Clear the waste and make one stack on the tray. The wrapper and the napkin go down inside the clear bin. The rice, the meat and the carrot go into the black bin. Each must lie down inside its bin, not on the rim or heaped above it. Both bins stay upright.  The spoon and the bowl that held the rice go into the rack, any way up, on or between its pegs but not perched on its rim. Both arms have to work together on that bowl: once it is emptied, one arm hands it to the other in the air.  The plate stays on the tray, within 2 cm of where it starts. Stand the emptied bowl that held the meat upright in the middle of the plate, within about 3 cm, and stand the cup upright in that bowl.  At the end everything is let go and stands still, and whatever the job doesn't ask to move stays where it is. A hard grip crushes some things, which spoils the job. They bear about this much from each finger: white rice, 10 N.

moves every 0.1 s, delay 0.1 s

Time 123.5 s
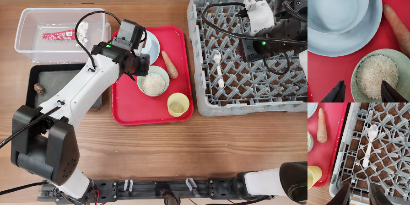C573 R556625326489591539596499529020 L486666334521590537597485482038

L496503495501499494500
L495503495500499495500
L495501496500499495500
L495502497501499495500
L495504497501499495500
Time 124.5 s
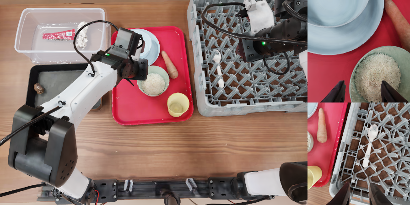C573 R556625326489591539596499529020 L486671333525589538596480482038

L495498497500499497500
L495498497500499497500
L495498497500499497500
L495498497500499497500
L497497498
L499494499
L500493500
L500494500
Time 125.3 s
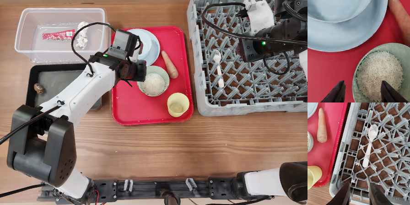C573 R556625326489591539596499529020 L485673332527589536596478483038

L500494500
L499494500
L499494500
L499494500
L499494500
L499494500
L500495500
L500498500
hold
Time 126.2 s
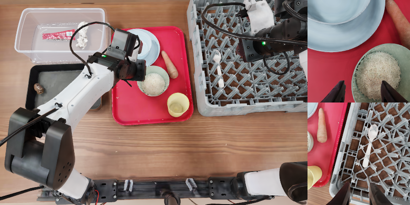C573 R556625326489591539596499529020 L485671332527589538596478483038

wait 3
L500511500
L500522500
L499521498
L498525496497500501500
L499527498497500501500
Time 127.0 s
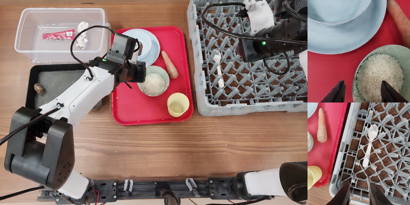C573 R556625326489591539596499529020 L485674333528587540596477483038

L499530497496500501500
L499528496495500502500
L499526496495500502500
L499523498496500501500
L499524498496500501500
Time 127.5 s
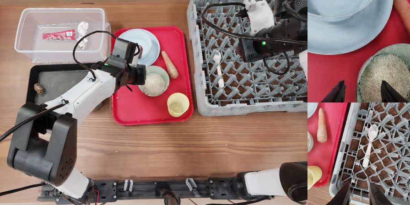C573 R556625326489591539596499529020 L485679333529587541596477483038

L499525497496500502500
L499524497496500502500
L499524497496500502500
L499521497496500502500
L499518496496500502500
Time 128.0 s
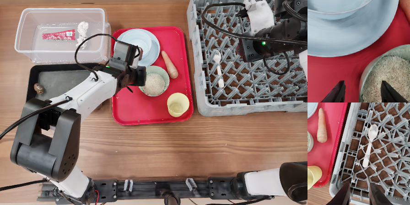C573 R556625326489591539596499529020 L485683333529587541596476483038

L499515497496500502500
L499514497497500502500
L500514497497500502500
L499514497497500502500
L499514497496500502500
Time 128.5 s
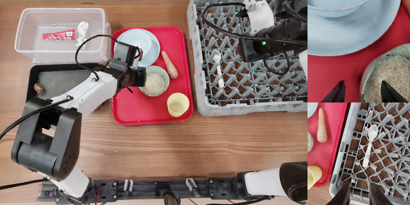C573 R556625326489591539596499529020 L485683333529587540596476483038

L499514497496500502500
L499514498497500502500
L500514497497500502500
L499514497497500502500
L499514497496500502500
L499514497496500502500
L499513498497500502500
L500513498497500502500
L500513497496500502500
L499513497496500502500
L499513498497500502500
L500513498497500502500
L500513497497500502500
L499513497497500502500
L499514497496500502500
L500514497496500502500
L500513498497500502500
L500513498497500502500
L499513497497500502500
L499519498497500502500
L499525498497500502500
L499525496496500502500
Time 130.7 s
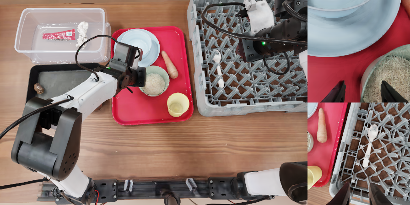C573 R556625326489591539596499529020 L485684333529586541596476483038

L498522494495501502500
L499516496496500502500
L499514497496500502500
L499514497496500502462
L499514498497500502462
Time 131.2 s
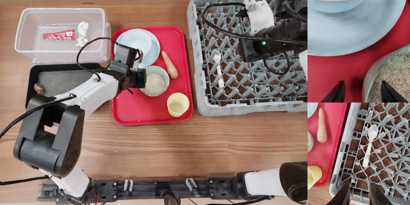C573 R556625326489591539596499529020 L485686333529587541596476483025

L499514498497500502488
L499514497497500502495
L499514497497500502495
L499514497497500502495
L499514497496500502495
L499514497496500502495
L499514498497500502495
L499514498497500502495
L499499499496501503495
L500485500496501505495
L501470504498503507495
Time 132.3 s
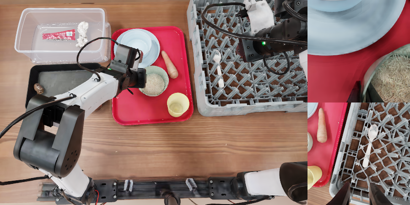C573 R556625326489591539596499529020 L485686332528588538596476484006

L503457510502504509495
L501447517505505510495
L500440519507507511495
L490444517508508512495
L480450516508509512495
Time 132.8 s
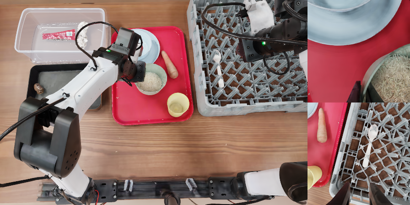C573 R556625326489591539596499529020 L482675331519594529597486483006

L469460514507509513495
L461466514507509513495
L455470513507508513495
L455472512506508513495
L456471511506509512495
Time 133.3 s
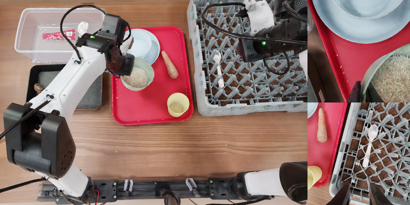C573 R556625326489591539596499529020 L469667333508596528597499475006

L456471512506509512495
L456471511505509513495
L456471510505509513495
L455472510505509513495
L454472509504509514495
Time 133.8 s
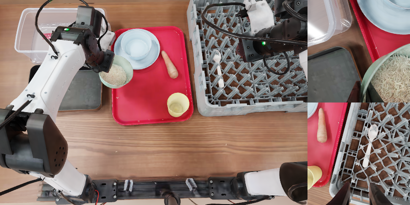C573 R556625326489591539596499529020 L452663335499596527594510468006

L454472509504509514495
L454472509504509514495
L454474507503509514495
L453474507503509514495
L453475507502509515495
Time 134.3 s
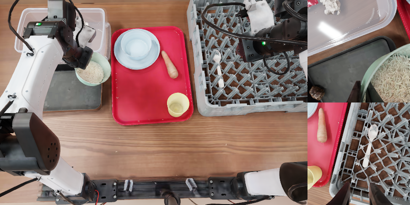C573 R556625326489591539596499529020 L434659337489595528590522462006

L453476506501509515495
L453477506501509515495
L453480506500509515495
L453481506499509515495
L453482507499509515495
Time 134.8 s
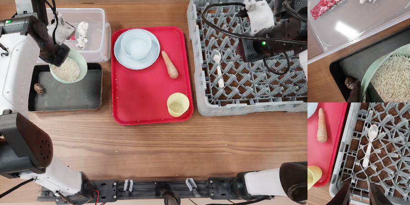C573 R556625326489591539596499529020 L415653338478593531583534457006

L453485508498508514495
L452488507498508514495
L458499508498508515495
L465509507498509517495
L479526503496508514495
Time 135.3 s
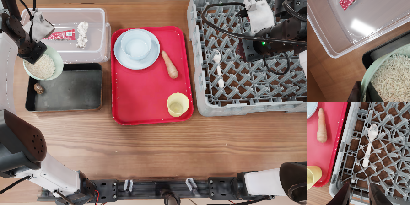C573 R556625326489591539596499529020 L398649340467588535574547452006

L490543495492506510495
L503532493494506514495
L512517495497507520495
L519504493499508525495
L525491495502509527495
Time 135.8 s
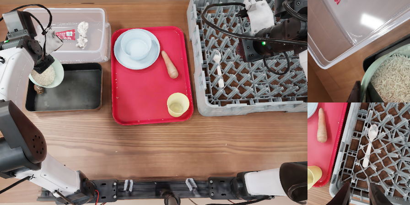C573 R556625326489591539596499529020 L397664340457583536562556446006

L523487493503508529495
L521490490503506529495
L521494487502505529495
L522495486502505529495
L522494485502505529495
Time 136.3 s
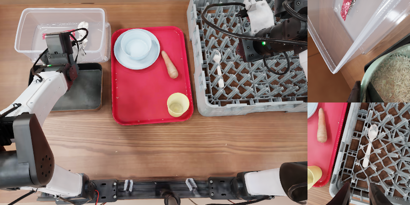C573 R556625326489591539596499529020 L409666340440562551534577446006

L522494484502504529495
L519494484502504529495
L517496484502503529495
L509499486497501523495
L508507486493500521495
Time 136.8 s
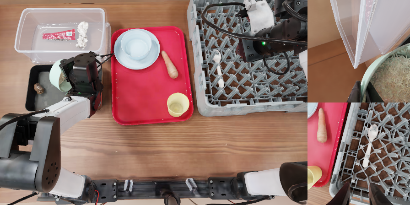C573 R556625326489591539596499529020 L419664337431532565504591459006

L508505488496501520495
L512504490497502519495
L508508491492500515495
L507509492492500514495
L508505493496500512495
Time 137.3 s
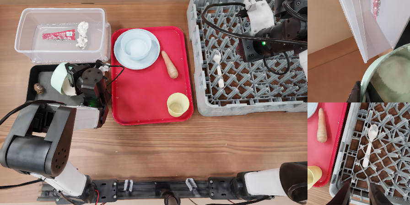C573 R556625326489591539596499529020 L421663334428516568486592463006

L510507493496501513495
L510510493496501513495
L510510493495501513495
L508511495493501510495
L506509497492500508495
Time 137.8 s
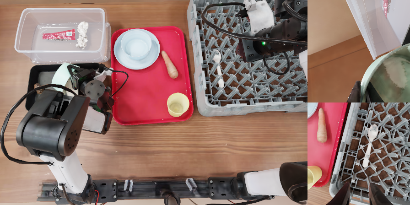C573 R556625326489591539596499529020 L424663332429504570474591469006

L504506498494499505495
L504505499496499503495
L505505499497499502495
L505505499497500502495
L505505499497500502495
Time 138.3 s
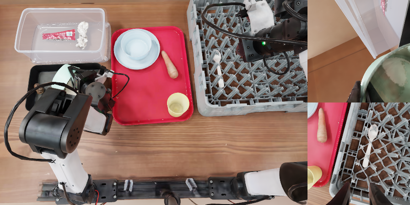C573 R556625326489591539596499529020 L424664332429504570471589466006

L504505499497500502495
L504505499497500502495
L505505500497500502495
L505505500
L505505500
L505505500
L505505500
L505505500
L504504500
L502501500
hold
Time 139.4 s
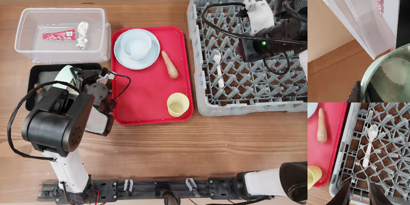C573 R556625326489591539596499529020 L425665331429505571469588463006

hold
hold
L489491506500499497495
L479482511499498494495
L472470517501497487495
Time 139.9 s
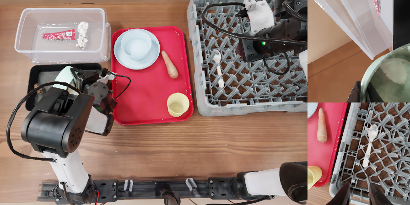C573 R556625326489591539596499529020 L425666332429508570469586459006

L465463519504496480495
L472456521510496474495
L478453523513496471495
L493458520513495469495
L504463517513494469495
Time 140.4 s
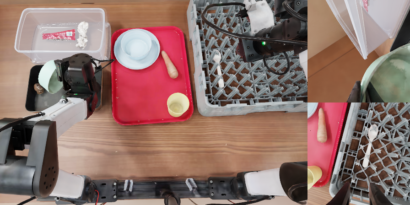C573 R556625326489591539596499529020 L414659336428533560490582443006

L520468512513493469495
L530472508512492469495
L539474505512492470495
L545474506513491470495
L545476505512490470495
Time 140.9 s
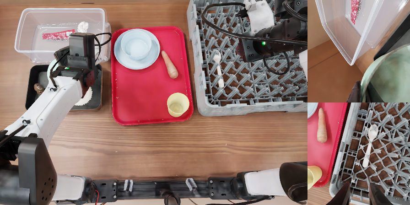C573 R556625326489591539596499529020 L423655336437558552521577439006

L545480504510489470495
L546486503507490470495
L547491503504490470495
L548493502502490470495
L549493502502490470495
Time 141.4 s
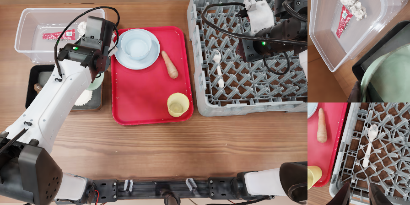C573 R556625326489591539596499529020 L440650334453575547548566443006

L550493501501491470495
L550493500500491471495
L550493499499491471495
L551493497498491471495
R487504495497507503505 L551493496497492470495
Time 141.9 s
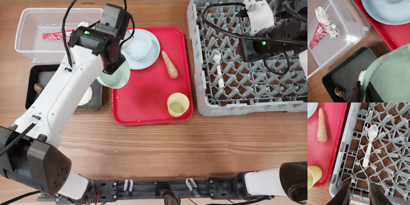C573 R556625326489591539596499529020 L459648333475587542570546446006

R474508491494513506505 L551493496496492470495
R465512487491519508508 L552493495495492471495
R465515485489524509506 L553493494494492471495
R467517486488526509508 L553493493494493471495
R467518486487527508505 L552492493493493471495
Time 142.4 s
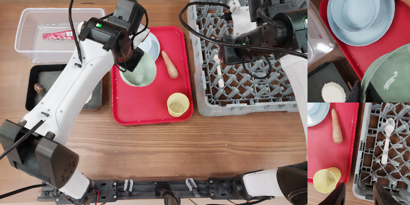C573 R543627323486593535598509516031 L477647332500593537585520450006

R480517491490522505500 L537492494494494478495
R482517493490520505506 L535492496495495480495
R483515494491519504506 L533491496496495481495
R480516493491517504500 L534491497496495481495
R486514495493514502500 L527492497496496484495
